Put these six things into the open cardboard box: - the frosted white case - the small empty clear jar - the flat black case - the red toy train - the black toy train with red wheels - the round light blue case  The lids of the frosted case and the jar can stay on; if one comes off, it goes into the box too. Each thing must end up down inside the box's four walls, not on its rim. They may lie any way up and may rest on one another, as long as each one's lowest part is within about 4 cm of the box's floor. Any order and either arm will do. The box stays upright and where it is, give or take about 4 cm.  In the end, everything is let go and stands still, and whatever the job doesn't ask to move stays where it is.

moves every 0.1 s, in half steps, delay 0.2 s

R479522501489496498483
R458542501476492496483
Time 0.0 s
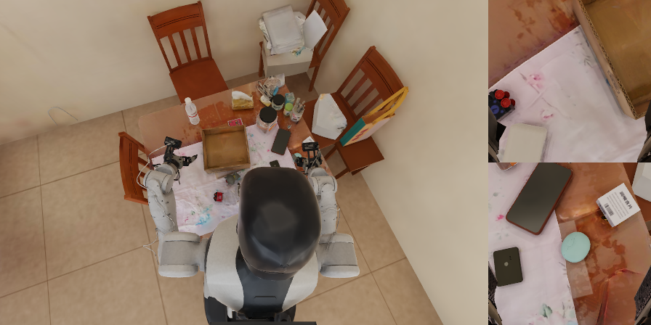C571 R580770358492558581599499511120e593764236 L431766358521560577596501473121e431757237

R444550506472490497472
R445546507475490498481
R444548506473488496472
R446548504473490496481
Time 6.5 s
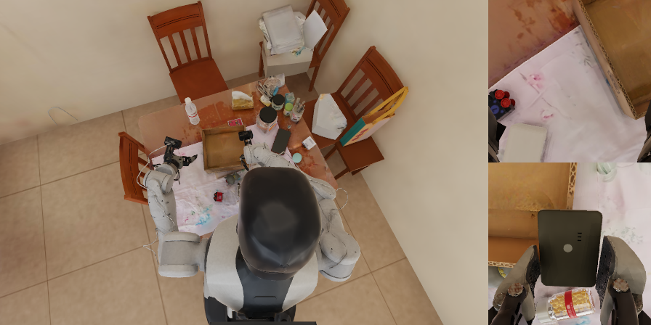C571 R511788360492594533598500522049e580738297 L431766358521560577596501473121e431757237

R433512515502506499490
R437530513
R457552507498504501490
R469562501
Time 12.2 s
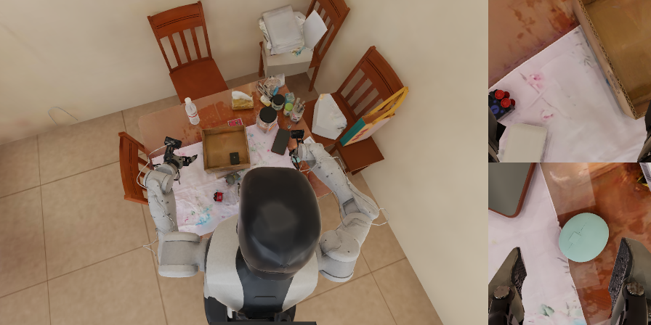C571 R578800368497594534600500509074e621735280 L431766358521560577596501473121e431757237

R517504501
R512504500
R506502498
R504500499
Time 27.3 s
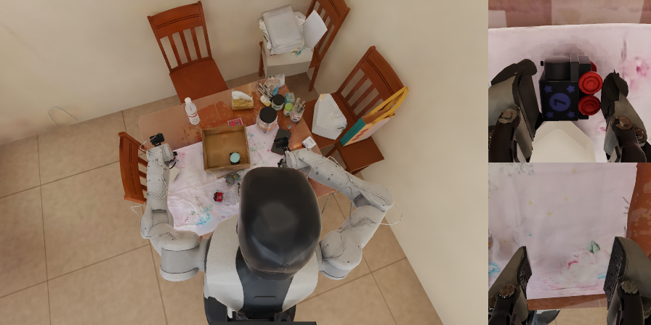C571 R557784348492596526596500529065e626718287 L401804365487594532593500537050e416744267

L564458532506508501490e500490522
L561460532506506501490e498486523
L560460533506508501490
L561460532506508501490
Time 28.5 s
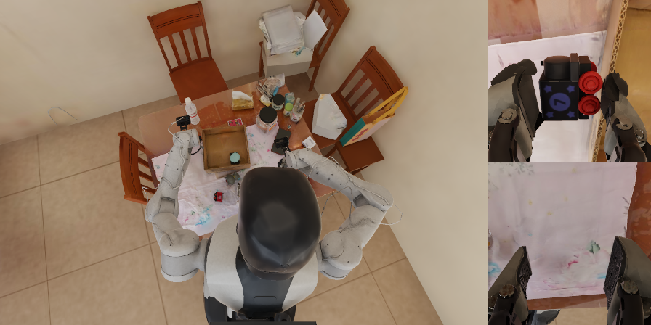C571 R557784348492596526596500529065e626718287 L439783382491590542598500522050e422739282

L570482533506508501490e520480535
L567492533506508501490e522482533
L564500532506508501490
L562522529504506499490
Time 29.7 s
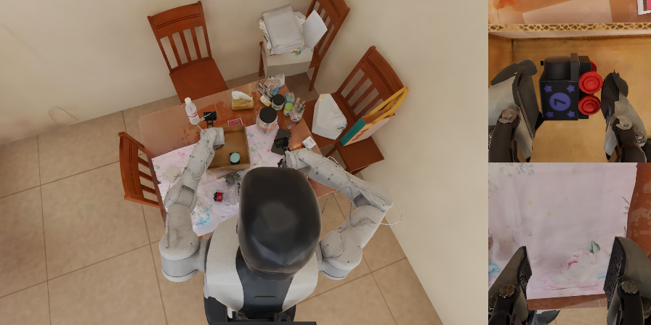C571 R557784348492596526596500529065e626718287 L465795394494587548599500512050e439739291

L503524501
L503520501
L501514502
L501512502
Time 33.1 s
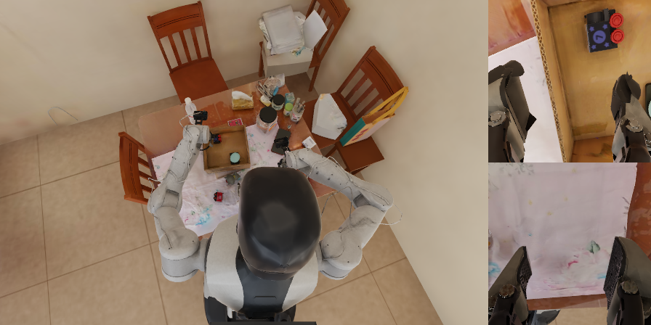C571 R557784348492596526596500529065e626718287 L452781383502592539600500496070e423735286

L439512454489516505509
L444514455488516503506
L445520452488516503500
L443520453488514503500e455470475
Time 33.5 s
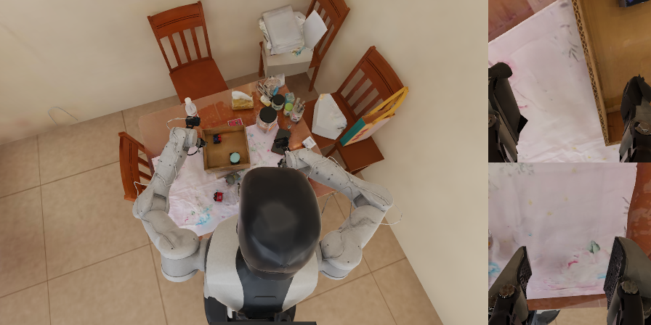C571 R557784348492596526596500529065e626718287 L442783374505595530599500485084e411730281

L444520451488514503500e453464476
L441520453487516506500
L446520454487516506500
L444526451487516506500
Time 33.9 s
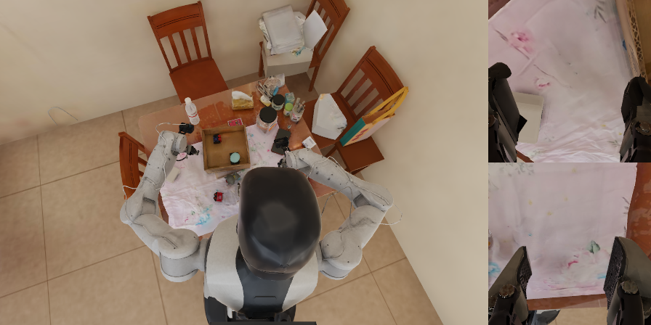C571 R557784348492596526596500529065e626718287 L431787364506598521596499473085e403725276

L444526451487514506500e470468479
L445528452487514506500e471466481
L448524460490514507500
L465518472492508503500
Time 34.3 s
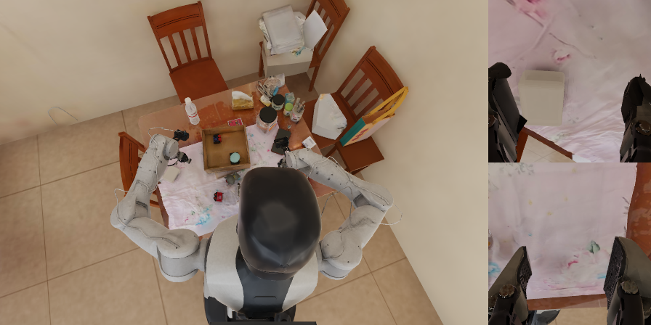C571 R557784348492596526596500529065e626718287 L419792354505599511592500461085e398721271

L475518476494506502500
L476520478495506503500e490482495
L476520478495504503500e489480498
L479514483495504503500
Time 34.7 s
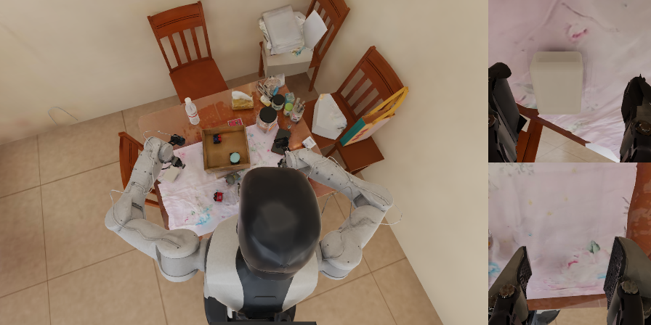C571 R557784348492596526596500529065e626718287 L413794349504600507590500456085e395718269

L485510488497504502500
L490508492
L493510493
L493516493498502501500
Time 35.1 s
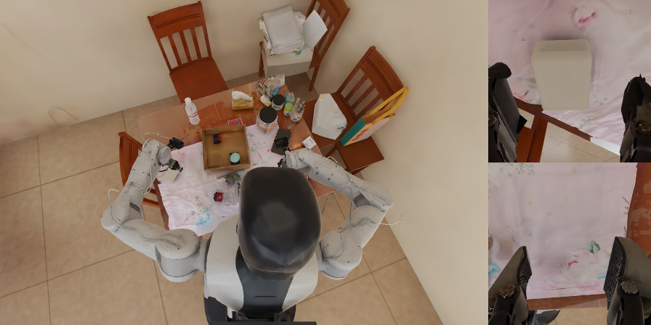C571 R557784348492596526596500529065e626718287 L410797347502600504588500453085e394716269

L496518493e497488507
L497518495e498488508
L493510497
L496506498
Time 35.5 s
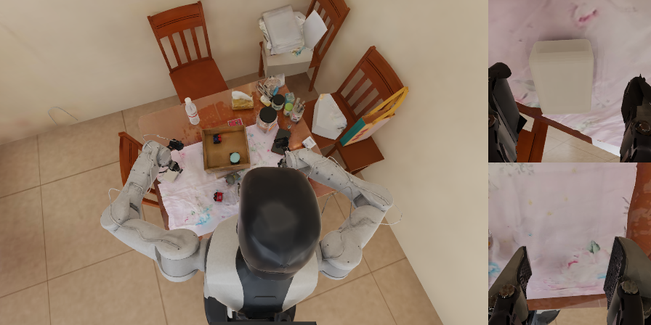C571 R557784348492596526596500529065e626718287 L409799346503600504588500452085e394715269

hold
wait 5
L482490480498496501500
L468478461498492501500
L476482470
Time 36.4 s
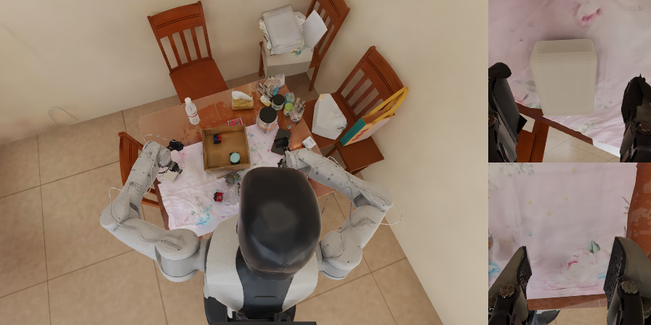C571 R557784348492596526596500529065e626718287 L408800344502600503588500453085e393713268

L494514487
L504536495
L500542493
L501532494
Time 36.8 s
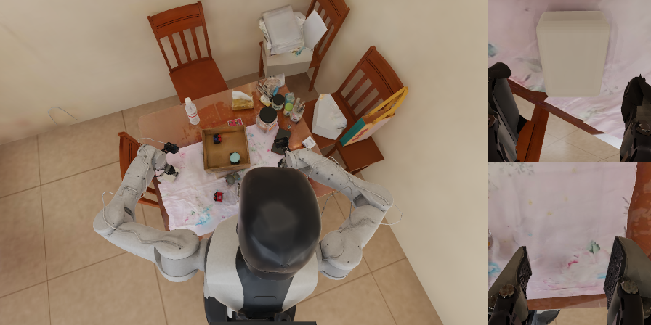C571 R557784348492596526596500529065e626718287 L404801340501600504590501456085e391712265

L502524496
L502522499
L502520499
L503516498
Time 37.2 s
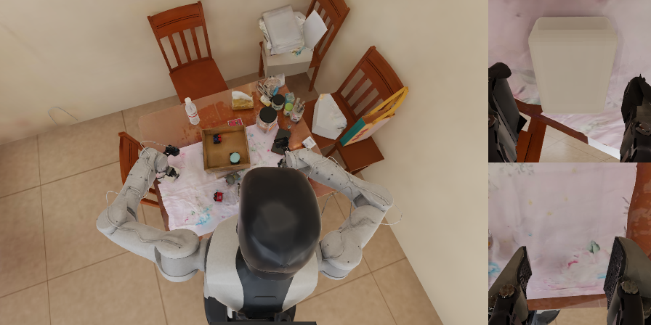C571 R557784348492596526596500529065e626718287 L404805340501600503590501456085e392714265

L504514499
L504514499
L503514498
L502510499499500498460
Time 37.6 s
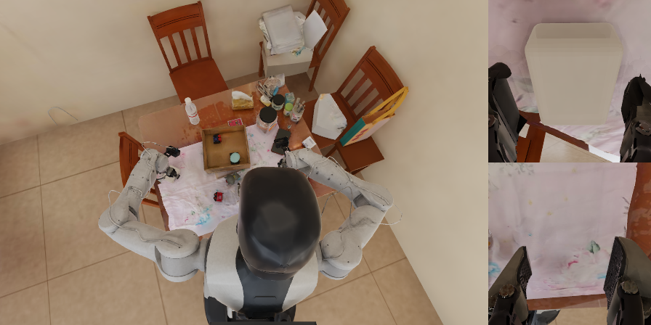C571 R557784348492596526596500529065e626718287 L404808340501600503590501456085e392715266

L502506499499500498460
L504504499500500500460
L504502499500502500460
L504502499500502500460
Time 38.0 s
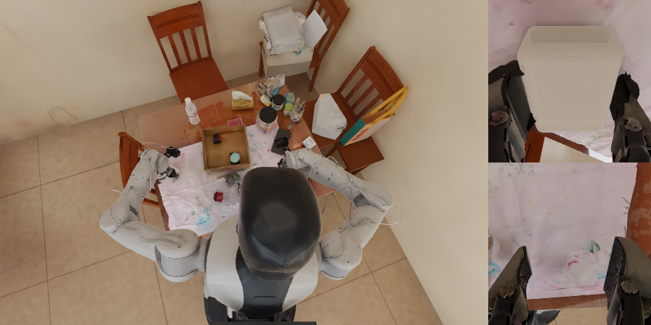C571 R557784348492596526596500529065e626718287 L403810340501600503590500456066e393716266

L504502499500502500460
L504502499
L504502499
L504502499
L504502499
L508466502
L512430504
L536406526505500497490
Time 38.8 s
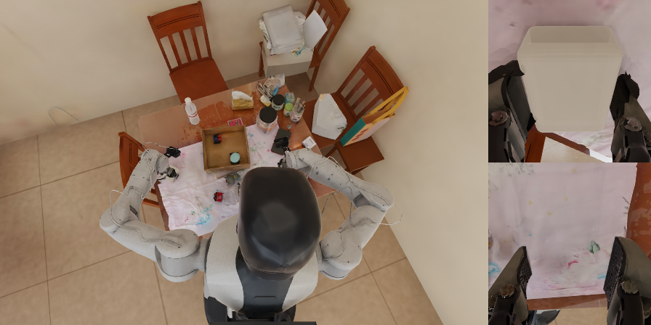C571 R557784348492596526596500529065e626718287 L404809339501600502590500455066e392715266

L561404542509502496490
L570428545509504496490
L565452541507504496490
L565468537507502496490
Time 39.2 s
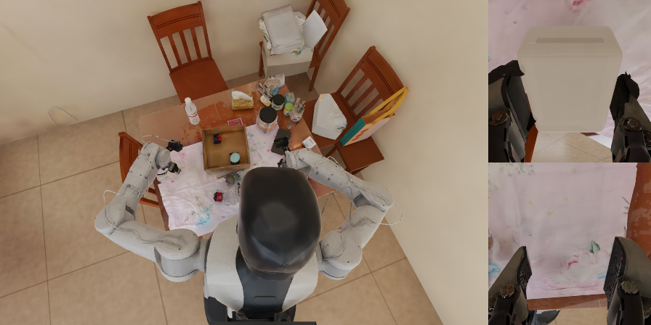C571 R557784348492596526596500529065e626718287 L412794343502600505590500455066e392712267

L566470538508502497490
L566474538508504497490
L567478540507504496490e519496536
L566482538507502496490e520492537
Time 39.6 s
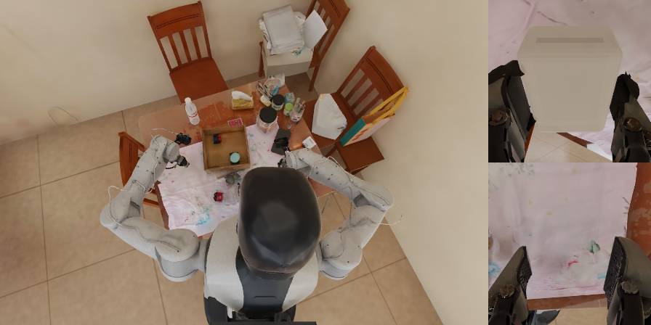C571 R557784348492596526596500529065e626718287 L424788350504600509589501454066e395713272

L563482538508502497490
L565486537507502496490
L566488538505502497490
L566490538505502497490
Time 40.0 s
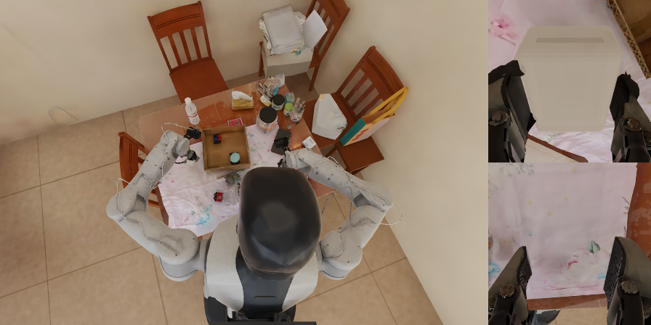C571 R557784348492596526596500529065e626718287 L437785358507599514588500453066e399713279

L566490538507502496490e530494538
L565490537507502496490e530492538
L563490538506502498490
L566494538506502498490
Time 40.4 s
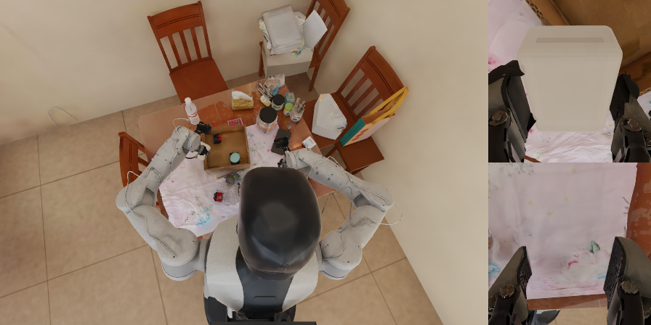C571 R557784348492596526596500529065e626718287 L452783366510598518588500452066e406715287

L566496538507502496490
L566498538507502496490
L565500537505502497490
L566504536505502497490e546494534
